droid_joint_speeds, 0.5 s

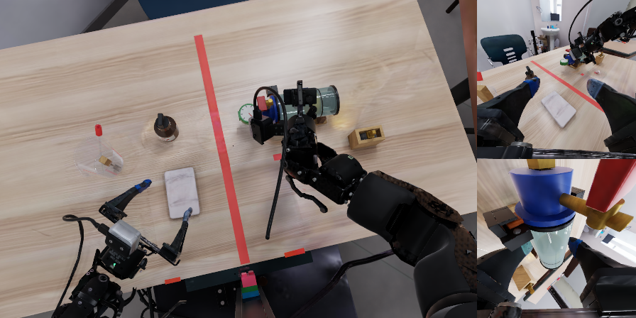R joints 32 21 -62 57 -22 10 -50, 384 -174 56, 65 -30 -70, 73 -4 69, 60. L joints -4 -50 63 70 -33 -8 -54, 243 119 132, 70 -72 -6, -72 -70 0, 84. Camera 148 15 779, 21 -5 -98, -21 -98 1

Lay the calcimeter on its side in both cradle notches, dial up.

[-0.01, 0.00, 0.00, 0.01, -0.01, -0.01, -0.01, 0.17, 0.00, 0.00, 0.00, 0.00, 0.00, 0.00, 0.00, 0.10]
